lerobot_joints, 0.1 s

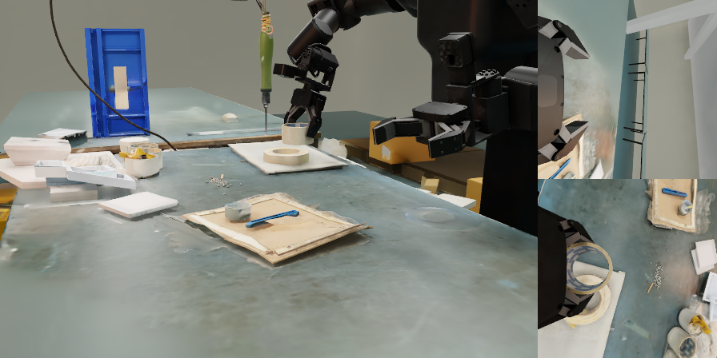R joints -42 -86 65 -136 -114 38 -47, 302 -268 106, 32 10 -94, 27 -96 -1, 86. L joints 27 22 23 -136 34 32 13, 429 400 201, 95 19 -25, 19 -98 1, 107. Camera 860 1074 346, -32 -91 -24, -94 33 0
{"right_j1.pos": -41.9, "right_j2.pos": -86.1, "right_j3.pos": 64.9, "right_j4.pos": -135.5, "right_j5.pos": -113.9, "right_j6.pos": 38.5, "right_j7.pos": -46.8, "right_grip.pos": 80, "left_j1.pos": 26.5, "left_j2.pos": 21.8, "left_j3.pos": 22.5, "left_j4.pos": -135.5, "left_j5.pos": 33.9, "left_j6.pos": 32.3, "left_j7.pos": 13.4, "left_grip.pos": 100}

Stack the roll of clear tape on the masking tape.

{"right_j1.pos": -41.0, "right_j2.pos": -91.7, "right_j3.pos": 65.7, "right_j4.pos": -134.6, "right_j5.pos": -113.7, "right_j6.pos": 34.6, "right_j7.pos": -43.4, "right_grip.pos": 42, "left_j1.pos": 26.5, "left_j2.pos": 21.8, "left_j3.pos": 22.5, "left_j4.pos": -135.5, "left_j5.pos": 33.9, "left_j6.pos": 32.3, "left_j7.pos": 13.4, "left_grip.pos": 100}
